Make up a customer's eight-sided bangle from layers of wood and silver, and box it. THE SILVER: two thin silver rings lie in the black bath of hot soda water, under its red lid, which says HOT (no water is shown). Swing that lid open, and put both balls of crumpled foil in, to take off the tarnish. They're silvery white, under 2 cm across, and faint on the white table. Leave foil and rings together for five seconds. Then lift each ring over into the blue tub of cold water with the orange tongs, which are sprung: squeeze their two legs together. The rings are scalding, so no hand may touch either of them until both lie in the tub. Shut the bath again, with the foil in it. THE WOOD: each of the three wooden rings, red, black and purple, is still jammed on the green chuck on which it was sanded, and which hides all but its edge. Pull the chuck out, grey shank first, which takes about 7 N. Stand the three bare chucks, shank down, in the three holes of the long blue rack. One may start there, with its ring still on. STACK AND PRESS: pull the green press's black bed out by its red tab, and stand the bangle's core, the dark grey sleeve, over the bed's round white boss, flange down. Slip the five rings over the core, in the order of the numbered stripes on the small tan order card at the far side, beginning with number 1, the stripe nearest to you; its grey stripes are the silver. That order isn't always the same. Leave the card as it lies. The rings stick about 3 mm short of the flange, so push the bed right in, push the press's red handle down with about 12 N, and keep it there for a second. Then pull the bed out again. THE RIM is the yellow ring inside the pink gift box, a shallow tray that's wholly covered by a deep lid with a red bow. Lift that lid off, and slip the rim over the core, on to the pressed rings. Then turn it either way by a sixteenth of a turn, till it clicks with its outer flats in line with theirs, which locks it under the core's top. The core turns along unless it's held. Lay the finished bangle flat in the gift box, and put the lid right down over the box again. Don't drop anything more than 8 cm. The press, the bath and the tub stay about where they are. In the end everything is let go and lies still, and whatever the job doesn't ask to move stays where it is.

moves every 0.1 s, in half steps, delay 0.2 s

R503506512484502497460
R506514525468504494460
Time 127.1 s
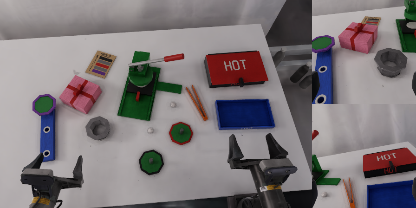C565 R569666304489510599598518509105 L433679293504537593600506494105

R509516537457506491460
R513514543455508491465
R516516549455506489478
R516520553453506486492
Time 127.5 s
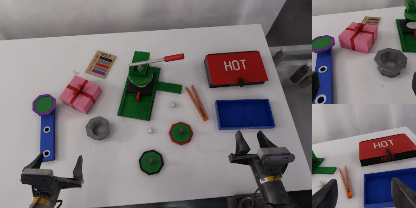C565 R569669308491528595598517504052 L433679293504537593600506494105

R520524560453504486500
R521526566453504486500
R523530574455502489500
R522530578457500491500
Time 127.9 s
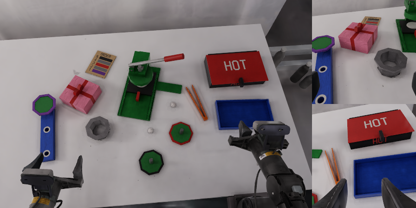C565 R571674316496554584599511498037 L433679293504537593600506494105

R519524562469498492500
R517524561472496494500
R519530568472496496500
R520530578472494496500
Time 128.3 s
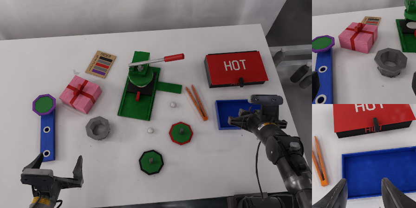C565 R574679328499573569600505496037 L433679293504537593600506494105

R516522555480496497500
R516522555482494497500 L504502504490502499460
R517526563482494497500 L509504509480504499460
R520532576480492497500 L513504513474506498460
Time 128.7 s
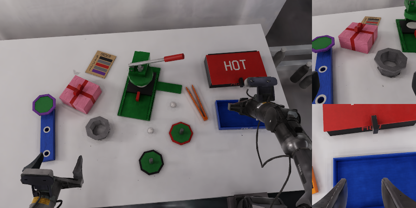C565 R577684338499582557600502498037 L433679293504537593600506494097

R518524557484494499500 L511500511480506499461
R518526557488494499500 L515500515480506499474
R517530565488492499500 L519504519476508498490
R518536576486490497500 L522504524474508498500
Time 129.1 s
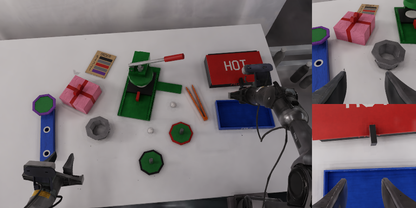C565 R579689348498587549600501502037 L434681294506549587599505491037

R516528557490492497500 L517500519480506499500
R512536551492494499500 L526504528474508500500
R512548551494496500500 L537510539466510499500
R509550545 L548516554462512501500
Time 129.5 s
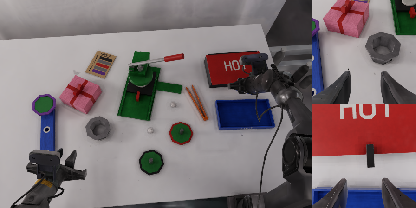C565 R581694359497590543600500507037 L437682297509561579599503486032

R505546535 L554518562464510503500
R506532527 L548516556472508504500
R504514520 L548518556476506502500
R503502516 L550520558480506502500
